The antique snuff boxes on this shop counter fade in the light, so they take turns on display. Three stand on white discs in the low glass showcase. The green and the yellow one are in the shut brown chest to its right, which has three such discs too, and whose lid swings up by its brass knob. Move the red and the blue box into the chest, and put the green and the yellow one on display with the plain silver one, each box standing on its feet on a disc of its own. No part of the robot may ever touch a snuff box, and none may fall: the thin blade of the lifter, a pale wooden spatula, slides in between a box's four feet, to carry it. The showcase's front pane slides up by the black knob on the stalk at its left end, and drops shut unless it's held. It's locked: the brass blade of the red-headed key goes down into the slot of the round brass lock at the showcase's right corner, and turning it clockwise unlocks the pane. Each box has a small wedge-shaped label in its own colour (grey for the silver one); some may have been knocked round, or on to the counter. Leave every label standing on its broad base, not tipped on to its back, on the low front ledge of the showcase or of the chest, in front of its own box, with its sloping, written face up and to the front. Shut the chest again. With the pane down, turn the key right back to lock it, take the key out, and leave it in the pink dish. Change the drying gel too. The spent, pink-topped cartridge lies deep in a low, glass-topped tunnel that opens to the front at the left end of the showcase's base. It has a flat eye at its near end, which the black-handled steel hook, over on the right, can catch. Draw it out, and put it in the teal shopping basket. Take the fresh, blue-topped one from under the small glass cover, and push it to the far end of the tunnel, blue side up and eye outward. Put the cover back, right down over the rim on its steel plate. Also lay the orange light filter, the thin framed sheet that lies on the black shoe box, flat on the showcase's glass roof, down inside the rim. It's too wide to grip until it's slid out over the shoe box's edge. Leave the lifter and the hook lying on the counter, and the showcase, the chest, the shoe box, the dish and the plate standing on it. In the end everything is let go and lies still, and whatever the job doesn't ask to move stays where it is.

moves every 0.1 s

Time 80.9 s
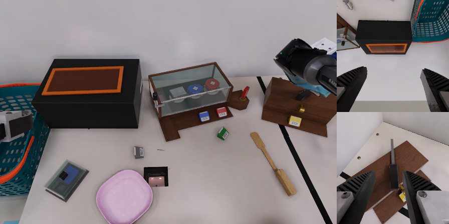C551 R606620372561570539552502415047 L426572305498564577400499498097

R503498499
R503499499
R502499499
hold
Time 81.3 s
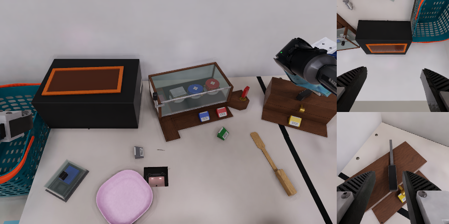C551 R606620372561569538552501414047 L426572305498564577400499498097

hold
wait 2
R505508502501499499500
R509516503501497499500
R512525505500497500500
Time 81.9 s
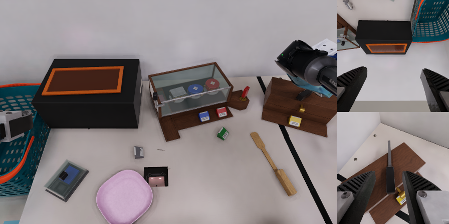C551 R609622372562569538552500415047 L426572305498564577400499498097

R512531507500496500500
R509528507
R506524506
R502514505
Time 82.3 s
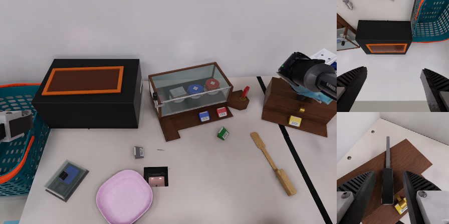C551 R612630373562569538554499416047 L426572305498564577400499498097

R500508503
R499505501
R498503501
R498504500
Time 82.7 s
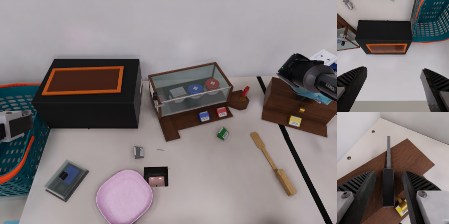C551 R613630374561569539554499416047 L426572305498564577400499498097

R498504500
R499503500
hold
hold
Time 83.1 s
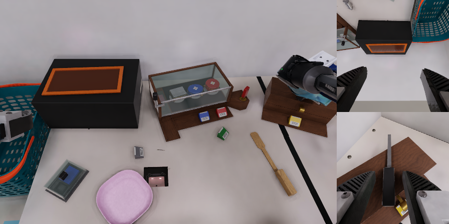C551 R612631374561569539555500416047 L426572305498564577400499498097

hold
hold
R501500501495500507500
R502499502491500514500
R501498503489499518500
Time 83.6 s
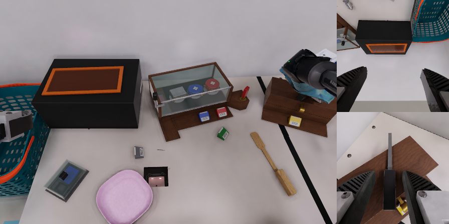C551 R613631375555575537555501416047 L426572305498564577400499498097

R500499501488499518500
R498501498491499512500
R496502498494499507500
R495501499497500503500
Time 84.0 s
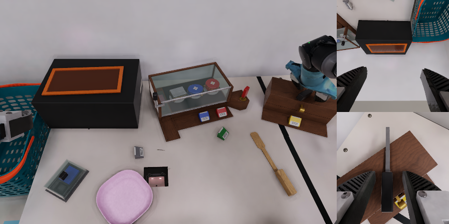C551 R614631374545584529555500416047 L426572305498564577400499498097

R496499501
R497498501
R496498501
R496499501
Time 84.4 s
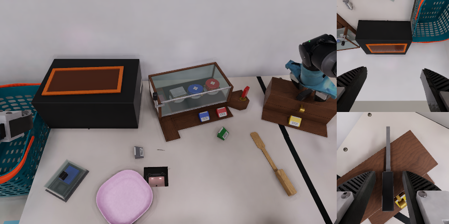C551 R614631374545585529554500416047 L426572305498564577400499498097

R497499500
R498500500
hold
hold
hold
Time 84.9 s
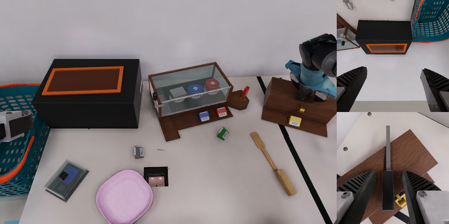C551 R613631374544585529554500416047 L426572305498564577400499498097

R500500500500500500460
R500500500500500500460
R500500500500500500466
R500500500500500500483
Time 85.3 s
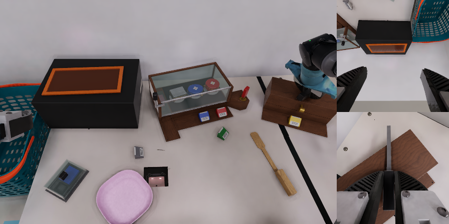C551 R613631374544585529554500416018 L426572305498564577400499498097

R500500500500500500483
R500500500500500500483
R499484500 L513514501499505500493
R497468499500499500490 L525527501498510499493
R478459489501492500490 L537543502494512500486
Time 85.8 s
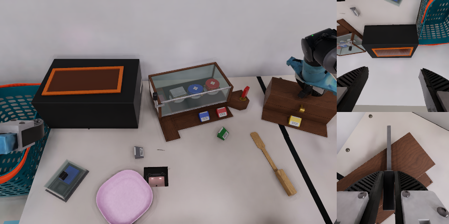C551 R613627374544585528555499416018 L432578305505567575400500507089

R459456479502485499490 L543551503491513502489
R438468470504478499490 L548554503490513502484
R426483464503474499490 L548556505491513502489
R421494462504472499490 L550556506491514502485
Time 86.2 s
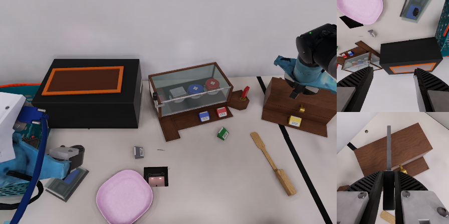C551 R593617364537585538572500431018 L447597304515575564403499523070

R419497463504470499490 L550555505492515501489
R420499463505470499490 L543545505493513501489
R422501464506470499490 L536536504494511500494
R423508464506471499490 L524521502496507499500
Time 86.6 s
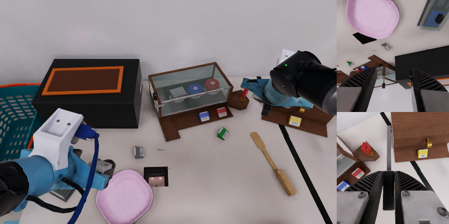C551 R565619351522584550591501459018 L459611305521580556407499536058

R424514464506472499490 L514511501498504499500
R425522465506473499490 L507505500
R426527465506474500490 L505503500
R426531466506474501490 L504503500
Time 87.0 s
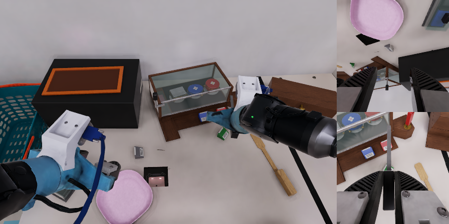C551 R540627339507581558599500488018 L461612305522580555407500538058

R426532466505474501490 L504503500
R426535465505474501490 L503503500
R426537464504474500490 L502502500
R436538478503479500490
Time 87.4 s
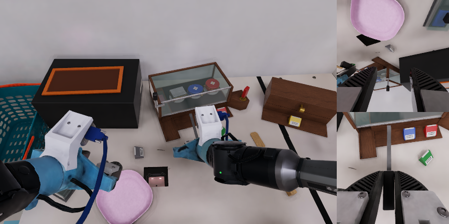C551 R516638328490578561599500517018 L461613305522581555408500538058

R446537493502483500490
R466531510502490501490
R478522520502495501490
R488510517501498502490
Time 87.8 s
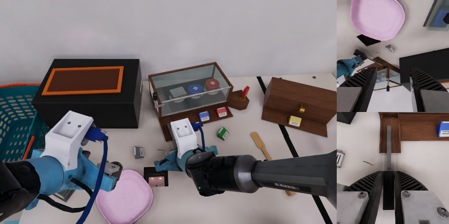C551 R505648330483578560596499528018 L462613305523581555408500538058

R494503510
R497499504
R498499502
R498499502
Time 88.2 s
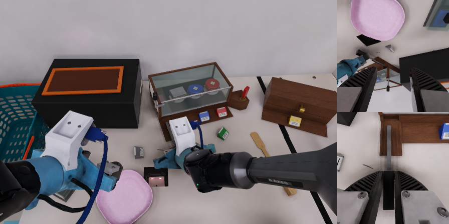C551 R504649331482578560596500529018 L462613305523581555408500538058

R499499502
R499499502
hold
hold
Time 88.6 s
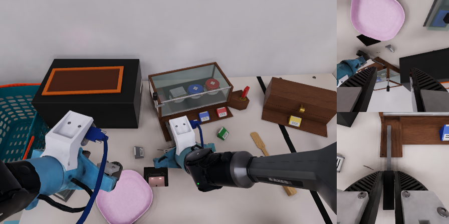C551 R504649332482578560596500529018 L462613305523581555408500538058

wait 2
R500500503
R499500506500501500490
R499500507
R499500507
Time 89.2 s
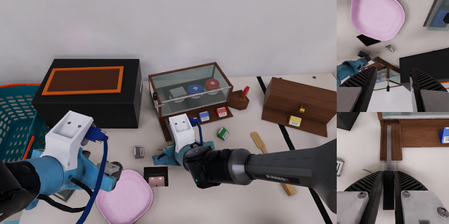C551 R503648334482577561596501528018 L462613305523581555408500538058

R499500507
R499501506
R499501506
R499501506
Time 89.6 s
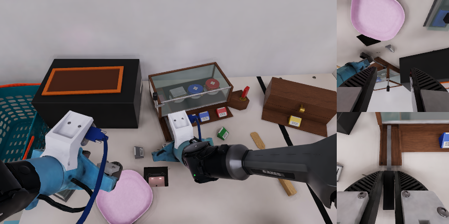C551 R503648336482577561596500528018 L462613305523581555408500538058

R498501505
R498501505
R498501506
R499500505
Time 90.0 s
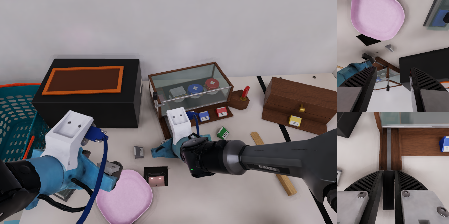C551 R502648339482577561596500528018 L462613305523581555408500538058

R499500505
R498499505
R498500505
R498499505
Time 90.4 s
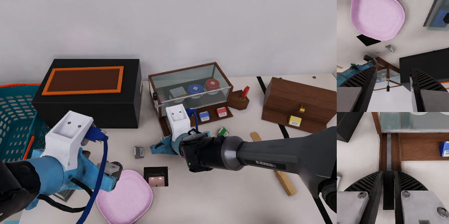C551 R502648341482577561596500528018 L462613305523581555408500538058

R498499506
R498499505
R498500505
R498501506
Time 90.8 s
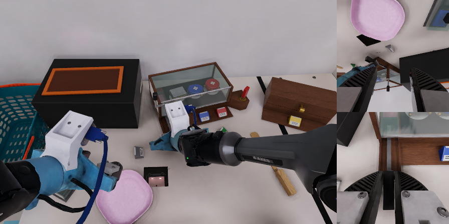C551 R501647344482577561596500528018 L462613305523581555408500538058

R498501505
R498501506
R497501506
R497501505
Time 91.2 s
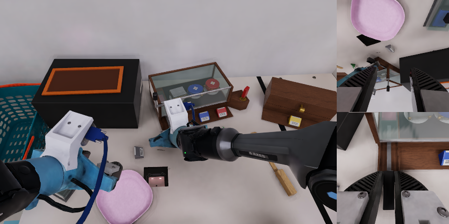C551 R501647346483577561596499528018 L462613305523581555408500538058

R497501505
R497501506
R497501505
R497501505
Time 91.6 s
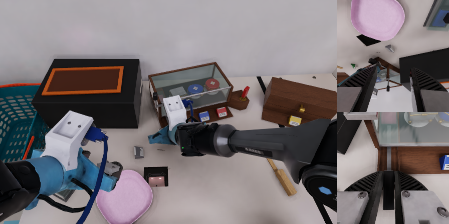C551 R500647348483577561596499528018 L462613305523581555408500538058

R497501506
R497500505
R498500503
hold
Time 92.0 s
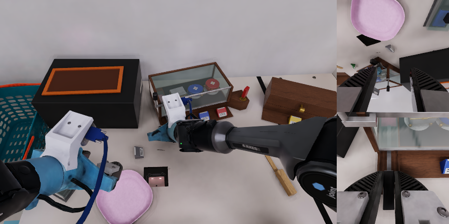C551 R500647350483577561596499528018 L462613305523581555408500538058

hold
R499501498
R499501498
hold
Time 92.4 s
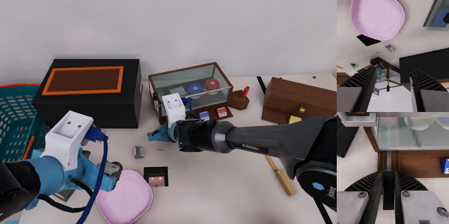C551 R500647350483578561596499528018 L462613305523581555408500538058

hold
hold
R499502500497500499490
R499504500494500498490
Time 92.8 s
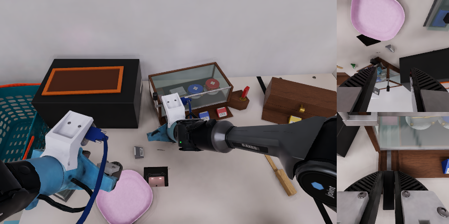C551 R499648350482579559596500528018 L462613305523581555408500538058

R500504500495500498490
R502503500497501498490
R505503494
R507504489
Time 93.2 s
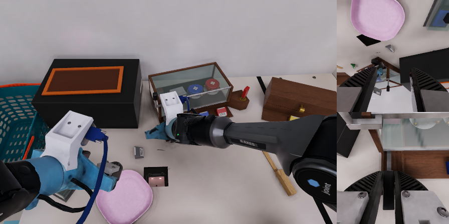C551 R498648350482580557596502528018 L462613305523581555408500538058

R510503479498500497490
R515502470496500497490
R516501463495500496490
R516497461495501497490
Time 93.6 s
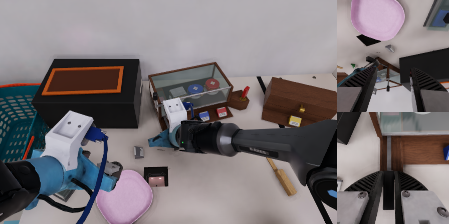C551 R501648342483582554596502528018 L462613305523581555408500538058

R516497459495501497490
R517497459494500497490
R517497459494500496490
R517497459494500496490
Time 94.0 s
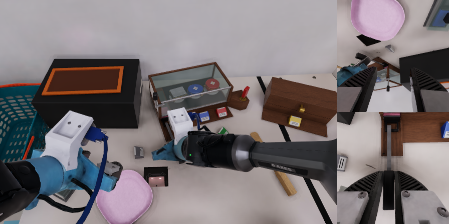C551 R504646330484586549596502528018 L462613305523581555408500538058

R516497460495500496490
R516498462495501496490
R513499475496501497490
R510501486498501498490
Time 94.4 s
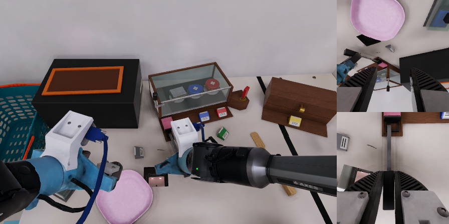C551 R507645320486588545596501528018 L462613305523581555408500538058

R507496495
R506490499
R506483499
R504478499
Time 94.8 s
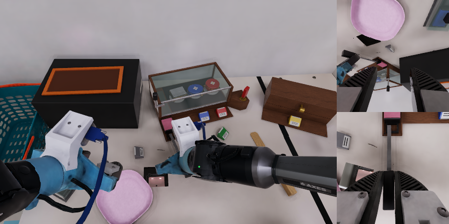C551 R507642319486588544596501529018 L462613305523581555408500538058

R503483499
R503490499
R503496499
R503497499
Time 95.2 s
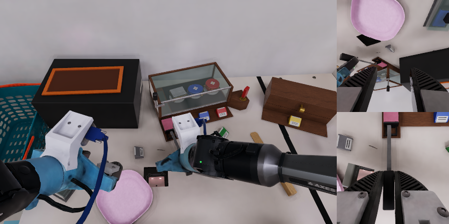C551 R508639319487589544596500528018 L462613305523581555408500538058

R502497499
R502497499
R502498499
hold
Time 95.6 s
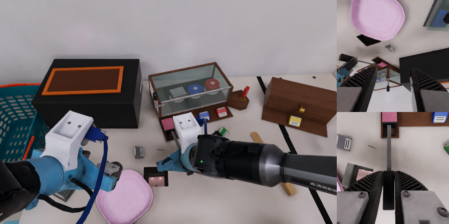C551 R508639319487589545596500528018 L462613305523581555408500538058

hold
hold
hold
R506504498508500502490 L504504506500510507500
R513507495515499505490 L508508512501521515500
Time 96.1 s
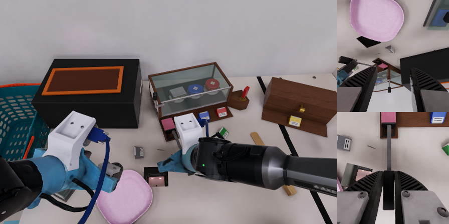C551 R510639319487587548596499527018 L462614306522582553410496543058

R533507499517490511490 L512511517502530520500
R549503506515480515490 L514510520502534522500
R561498511516477514490 L515509521502536523500
R556498508514479511490 L515509521502536524500
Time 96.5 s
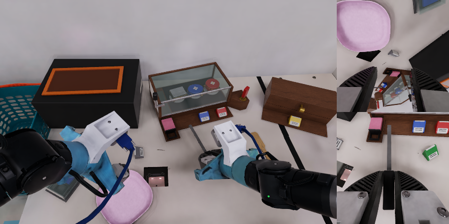C551 R528639321468573560591506541018 L466620311518587545436475573058

R539497504513484507490 L510504515502525515500
R538495505516489505490 L510505515502524515500
R546492510521494506490 L512506516502527518500
R545492510520499506490 L514509520502533522500
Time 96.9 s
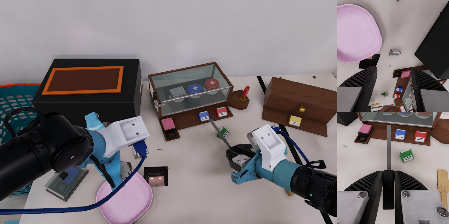C551 R545638325459560569587503549018 L470623316515590541466465587058

R535492506517500505490 L513510521502536524500
R515495501511498503490 L512510520502537525500
R502498498505497502490 L511510520502536526500
R496501497501497502490 L511511519502536526500
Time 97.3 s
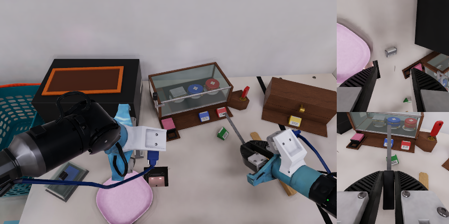C551 R552635326459550576587498549018 L476627323508592539513460591058

R495503496 L510511519502536527500
R496503496 L510510519502536527500
R495503496 L510510520502536527500
R496502496 L510509520502536527504
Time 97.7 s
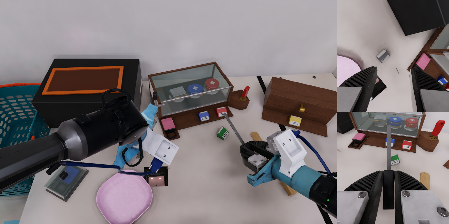C551 R551636326457550575587499550018 L480632329498592540557468576058

R497502497 L510509520502536527500
L509509520502536526500
L509508519502535526500
L508507518502532524500
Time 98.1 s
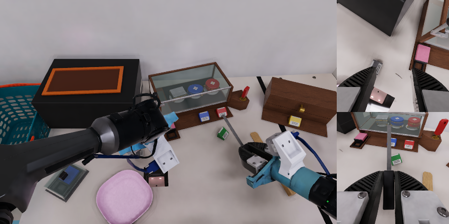C551 R550636325456550574586500551018 L484637335491589544588486546061

L508505517502529522500
L505501511502519515500
L502498506502510508500
L500496503502503504500
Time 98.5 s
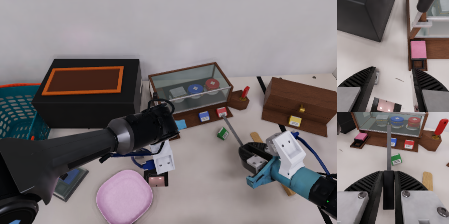C551 R550636325456550574586500551018 L486639338488587547596499527061

L499495502
L499495501
L499495501
L499496501
